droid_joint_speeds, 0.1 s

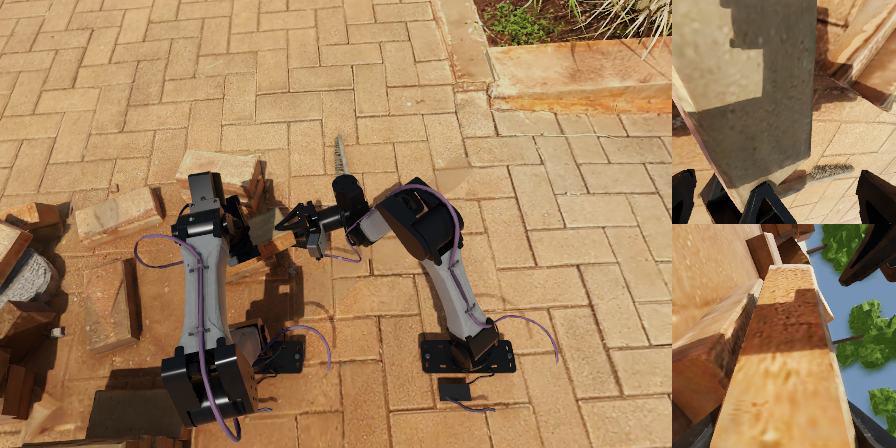R joints 38 131 61 54 -69 -86, 269 179 97, -30 95 -9, 27 18 95, 51. L joints 12 59 51 -56 8 -100, 241 258 173, 45 -4 -89, 84 36 41, 81. Camera -170 34 966, 47 2 -88, 0 -100 -2

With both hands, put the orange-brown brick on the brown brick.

[-0.01, -0.07, 0.32, -0.75, -0.02, 0.20, 0.90, -0.13, -0.63, -0.55, 0.31, -0.36, -0.17, 0.08]
